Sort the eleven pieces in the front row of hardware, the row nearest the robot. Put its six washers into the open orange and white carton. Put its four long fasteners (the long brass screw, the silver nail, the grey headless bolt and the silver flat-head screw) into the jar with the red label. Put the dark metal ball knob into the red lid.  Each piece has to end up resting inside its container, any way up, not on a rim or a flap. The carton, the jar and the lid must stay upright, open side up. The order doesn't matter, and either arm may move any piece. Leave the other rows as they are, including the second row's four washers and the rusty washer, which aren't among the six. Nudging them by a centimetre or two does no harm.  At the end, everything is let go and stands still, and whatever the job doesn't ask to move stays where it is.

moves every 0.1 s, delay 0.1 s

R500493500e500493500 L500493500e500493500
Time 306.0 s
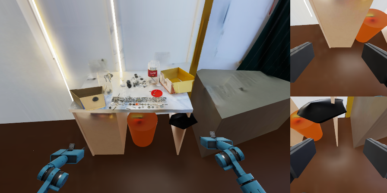C539 R602698384499569572600502500072e610655254 L394706369498567574600503501072e391658237 E500539

R503485499e501486499 L499487500e500486501
R503481499e501482498 L499483500e499482501
R502482499e501482499 L500482500e499482501
R501482500e500482499 L500482500e500482501
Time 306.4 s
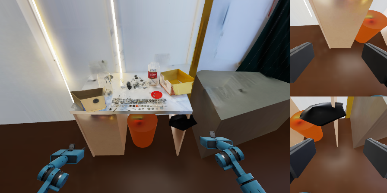C540 R602699382499569572600502500072e609657252 L394708367498567574600503501072e391660234 E500539

R501482500e500482500 L500483500e500482501
R501482500e500482500 L499483500e500482501
R501481500e500482500 L499483500e500482501
R501481500e500482500 L499483500e499482501
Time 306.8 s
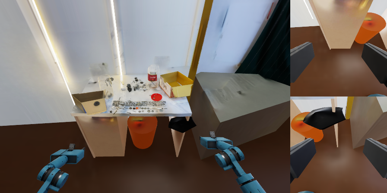C539 R599692383499569572600502499072e606649253 L391700370498567575600503500072e387652237 E500539

R500482500e500482500 L500483500e499482501
R500482500e500482499 L500482501e500482501
R501482499e500482499 L500482500e500482501
R501485500e501485499 L499486500e500485500
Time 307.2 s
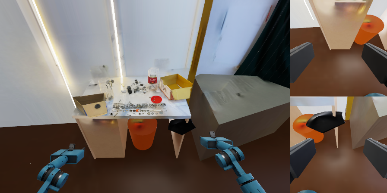C539 R602700381499569572600502500072e609659251 L394709367498567575600503500072e390661235 E500539

R500492500e501492500 L499493500e499492501
R500498500e500496499 Le500496501
Re499496499 Le500496501
Re499496499 Le500496501
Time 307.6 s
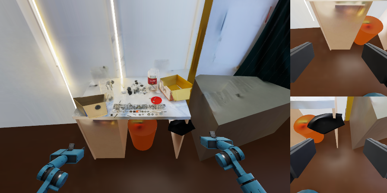C539 R600696383500569572600502499072e607654253 L392704371499567575600502500072e388657238 E500539

Re500496499 Le500496501
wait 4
R503498492498504505500
R505497483495509509500
R508495469492517515500
R510494458489523521500e501502486
R511493452488527523500e497502486
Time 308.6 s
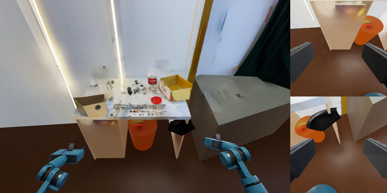C539 R603694373500576566596518478072e604655250 L392704370499567574600502500072e388657238 E500539

R515492451488529521500
R512492451488531521500
R512492451487531520500
R511492451487532518500
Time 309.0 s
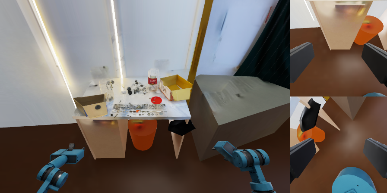C539 R609692351500587549566537435072e598656246 L392704370499567574600502500072e388657238 E500539

R512491452488534516500
R512492452488534514500e487499503
R512492452488534513500e492499504
R513492451487535510500
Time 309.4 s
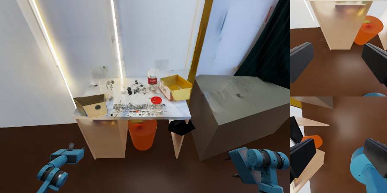C539 R614689330499595531516531406072e590656248 L392704370499567574600502500072e388657238 E500539

R512492451487536509500
R511491453488536507500
R512492454488535505500e498499506
R510493461490529503500e503500502
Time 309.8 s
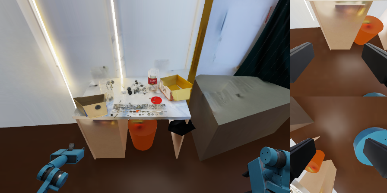C539 R620686308499599512461511409072e585656252 L392704370499567574600502500072e388657238 E500539

R510494467492524501500
R506496478495517501500
R504498486497511501500
R502499493498505500500
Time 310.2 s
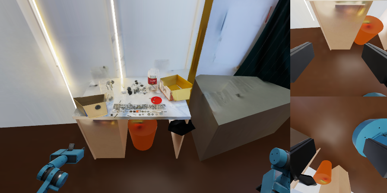C539 R623684296499600501434500425072e586656253 L392704370499567574600502500072e388657238 E500539

hold
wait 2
B505500505
B510500511
B515500516
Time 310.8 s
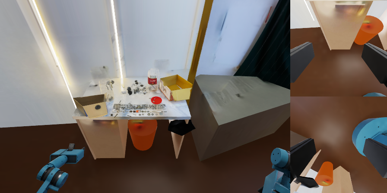C539 R624684295499600500432500427072e586656254 L392704371498567574600502500072e388657238 E500539

B518500518
B519499520
B519499521
B519499521
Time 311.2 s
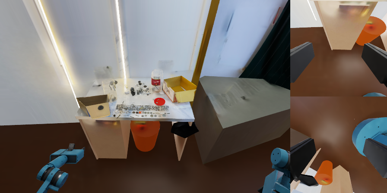C539 R624680298499600500432500427072e586652256 L392701372498567574600502500072e388654240 E500539

B519499521
B519499521
B519499521
B520499522
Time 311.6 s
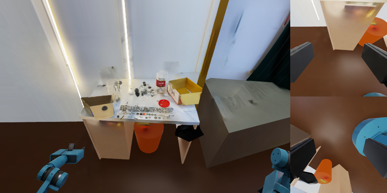C539 R624685297499600500433500426072e586657254 L391706370498567574600502501072e389658237 E500539

B520499522
B520499522
B520500521
B519500521
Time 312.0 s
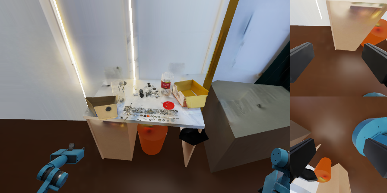C539 R624683297499600500432500426072e587655254 L392704370498567574600502501072e389656238 E500539

B519500521
B519500521
B519500521
B520500521
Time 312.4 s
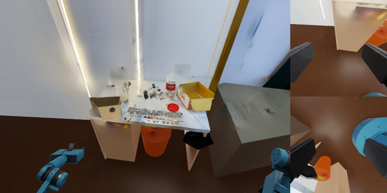C539 R624685298499600500433500426072e587657255 L391706369497567574600502502072e390658236 E500539

B520500522
B520500522
B520500522
B519500521
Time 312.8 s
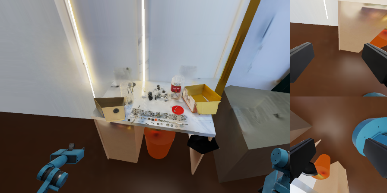C539 R629683299499600500433500426072e591655256 L396704372498567574600502501072e394656239 E500539

B519500521
B519500521
B519500521
B520500522
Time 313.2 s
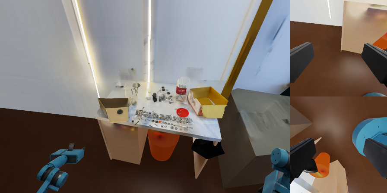C539 R624687298499600500433500426072e586659256 L391708370497567574600502501072e389660238 E500539

B520500522
B520500522
B520500521
B520500521
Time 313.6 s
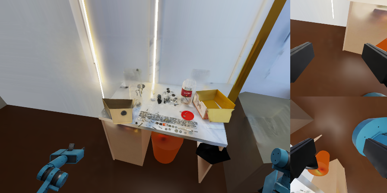C539 R626686298499600500433500426072e589658255 L393706369497567574600502502072e391659236 E500539

B519500521
B519500521
B519500522
B520500522
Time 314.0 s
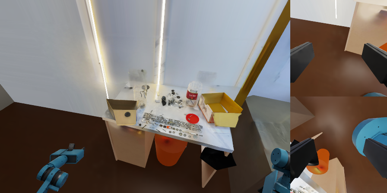C539 R622685297499600500433500426072e585657255 L389705370498567574600502501072e387658238 E500539

B520500521
B520500521
B520500521
B520500521
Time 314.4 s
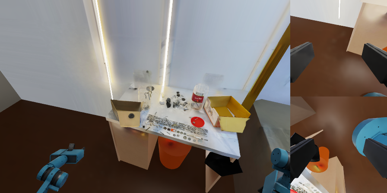C539 R622681297499600500432500427072e584653255 L390701371498567574600502500072e386654239 E500539

B519500522
B519499522
B519499522
B520499521
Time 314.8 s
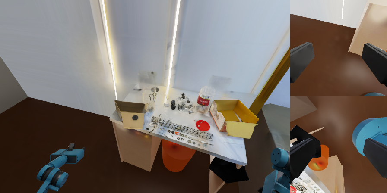C539 R628685297499600500433500426072e591657254 L395706369497567574600502501072e393658236 E500539

B520500521
B520500521
B520500521
B520500522
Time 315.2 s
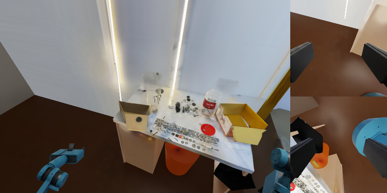C540 R626686293499600500433500426072e589658250 L393707364497567574600502502072e391659231 E500539

B520500522
B520500521
B519500521
B519499521
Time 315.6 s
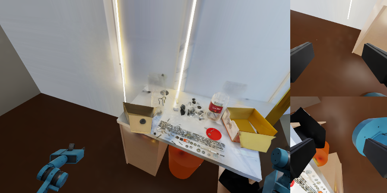C539 R626684300499600500434500425072e589656257 L393705369497567574600502502072e392657237 E500539

B519499522
B520499522
B520500522
B520500521
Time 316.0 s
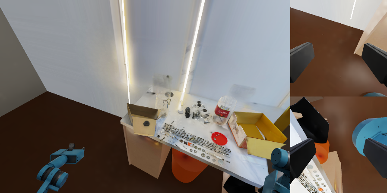C540 R624687297499600500434500425072e587659254 L390708366497567574600502502072e390661234 E500539

B520500521
B520500521
B520499521
B520499521
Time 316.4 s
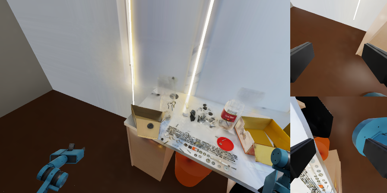C539 R629684295499600500433500426072e592656253 L396704367497567574600502502072e395657234 E500539

B519499522
B519500522
B519500522
B520500521
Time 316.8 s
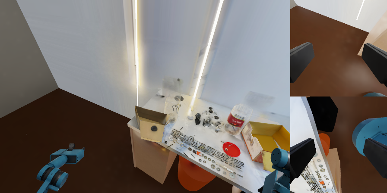C539 R624683298499600500433500426072e586655255 L391704370498567574600502501072e389656238 E500539

B520499521
B520499521
B520499521
B520500521
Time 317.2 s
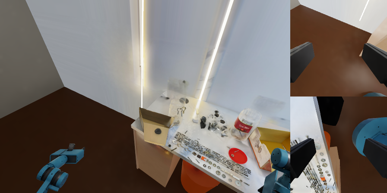C539 R622684296499600500432500427072e584656254 L390705371498567574600502500072e387657239 E500539

B520500522
B520500522
B519499522
B519499521
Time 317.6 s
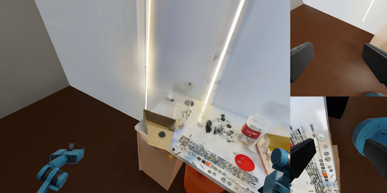C539 R624685297499600500433500426072e587657254 L391706368497567574600502501072e389659236 E500539

B519499521
B520499521
B520499521
B520499521
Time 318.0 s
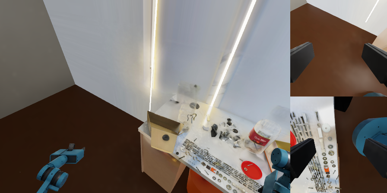C539 R626683298499600500432500426072e588655256 L393704371498567574600502501072e391656239 E500539

B515500516
B510500510
B505500506
hold
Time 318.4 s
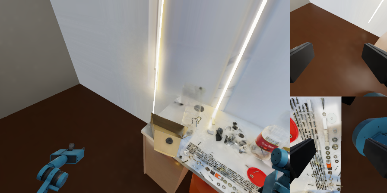C539 R623683295499600500433500426072e586655252 L390704367498567574600502501072e388656235 E500539

hold
hold
hold
E185576
